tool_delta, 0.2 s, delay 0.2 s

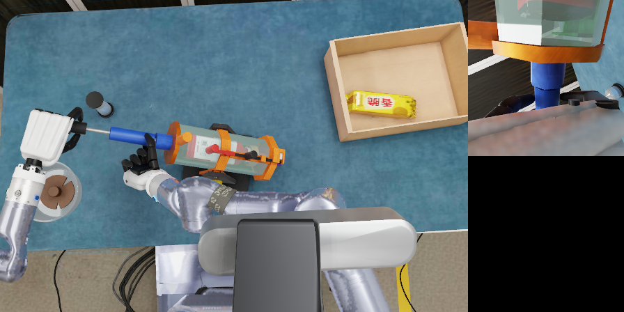R -204 914 197, -1 23 97, -37 90 -22, 29, tips -31 80 146, -33 123 146, -39 82 103, -49 85 83, -67 89 78. L -341 863 212, 47 83 31, 26 -47 84, 25, tips 38 80 141, 43 121 138, 48 81 97, 58 84 76, 74 85 68. Camera 1124, 0 99 17, 100 0 0

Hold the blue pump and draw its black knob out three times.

R503501501500501500483t500500500i500500500m500500500 L469501532500499499485t500500500i500500500l500500500
